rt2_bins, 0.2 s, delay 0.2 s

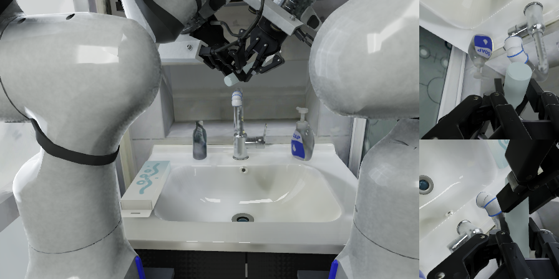R 457 -24 277, 18 55 -82, 43 70 57, 27. L 430 -3 278, 47 -47 -75, 68 74 -3, 35. Camera -305 -6 375, 94 9 -34, 8 -100 -5

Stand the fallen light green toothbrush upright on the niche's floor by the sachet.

0 128 128 128 128 128 128 255 128 128 128 128 128 128 99
